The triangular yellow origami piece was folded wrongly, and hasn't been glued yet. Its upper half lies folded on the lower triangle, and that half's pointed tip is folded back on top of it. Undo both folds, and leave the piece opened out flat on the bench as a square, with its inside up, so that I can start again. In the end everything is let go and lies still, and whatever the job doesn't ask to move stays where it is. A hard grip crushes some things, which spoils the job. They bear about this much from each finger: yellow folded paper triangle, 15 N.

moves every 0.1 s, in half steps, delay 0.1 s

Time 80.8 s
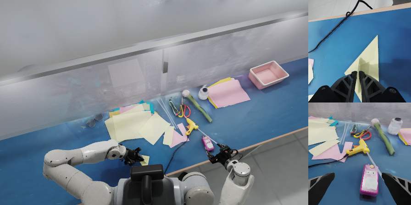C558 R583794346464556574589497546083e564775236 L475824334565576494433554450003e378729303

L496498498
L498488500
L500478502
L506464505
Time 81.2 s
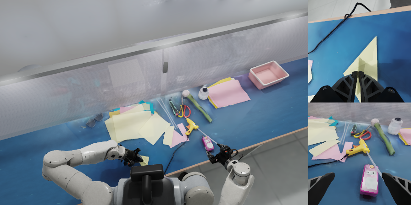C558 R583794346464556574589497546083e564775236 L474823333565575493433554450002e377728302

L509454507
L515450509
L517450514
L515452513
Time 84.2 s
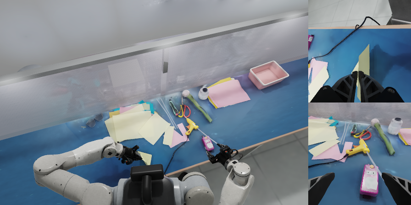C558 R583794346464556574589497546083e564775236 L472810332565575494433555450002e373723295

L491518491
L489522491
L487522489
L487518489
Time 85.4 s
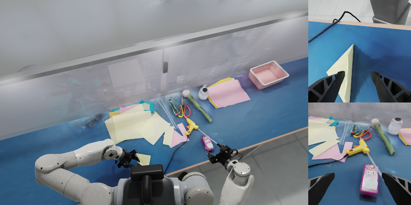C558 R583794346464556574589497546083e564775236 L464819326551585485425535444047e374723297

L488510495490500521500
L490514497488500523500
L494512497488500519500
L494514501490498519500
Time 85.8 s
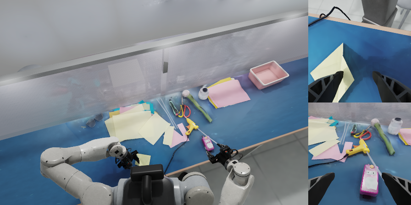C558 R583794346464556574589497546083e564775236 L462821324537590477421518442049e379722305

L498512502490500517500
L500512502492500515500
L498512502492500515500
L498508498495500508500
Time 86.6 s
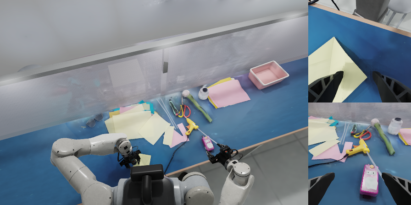C558 R583794346464556574589497546083e564775236 L461825324520592468419497441049e387722316

L500510500495500508500
L502510500
L500510500
L500510500
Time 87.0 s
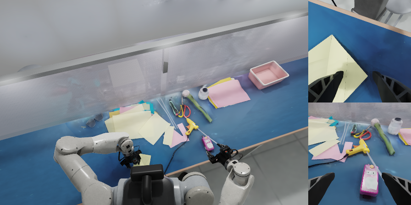C558 R583794346464556574589497546083e564775236 L461826324517592466420493441049e390722318

L500508500
L500508500
L500510498
L500510498
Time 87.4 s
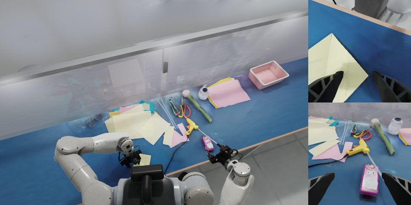C558 R583794346464556574589497546083e564775236 L461827325517592466420493441049e390723318

L500508498
L500504500
hold
hold
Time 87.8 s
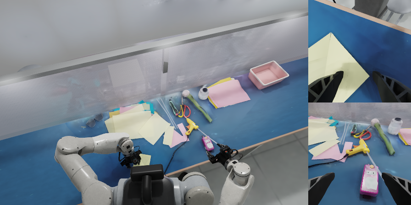C558 R583794346464556574589497546083e564775236 L461828324517592466420493441049e390723319

hold
hold
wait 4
L500482500
L500464500
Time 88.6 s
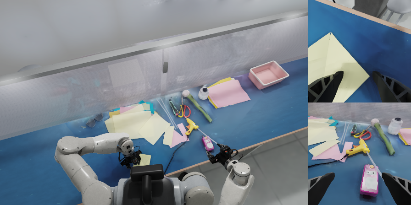C558 R583794346464556574589497546083e564775236 L461828324517592465420492441049e389722317

L488432499502500500533
L476410498502500500533
L458406496502500498519
L444412495
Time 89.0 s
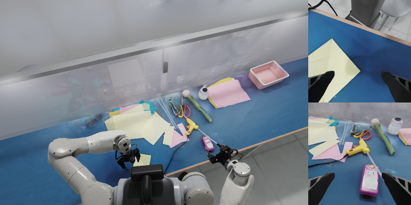C558 R583794346464556574589497546083e564775236 L455812324517593466420493441082e383716311

L450438495
L460460496
L480480496
L496494500
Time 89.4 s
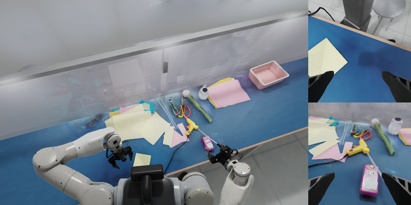C558 R583794346464556574589497546083e564775236 L447803323517593466420493441082e377712301

hold
hold
hold
hold
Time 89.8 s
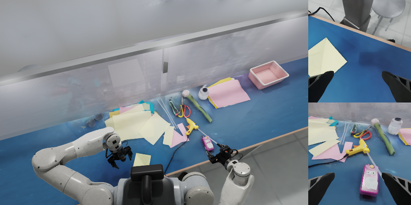C558 R583794346464556574589497546083e564775236 L447803323517593466420493441082e376712300

hold
hold
hold
hold
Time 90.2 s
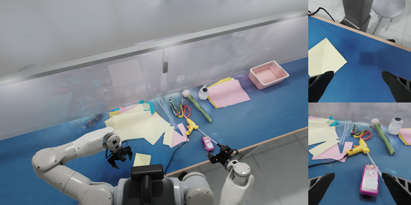C558 R583794346464556574589497546083e564775236 L447803323517593466420493441082e376712300

hold
hold
hold
hold
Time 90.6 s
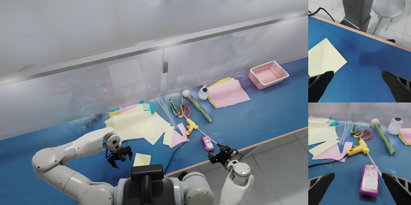C558 R583794346464556574589497546083e564775236 L447803323517593466420493441082e376712300

done
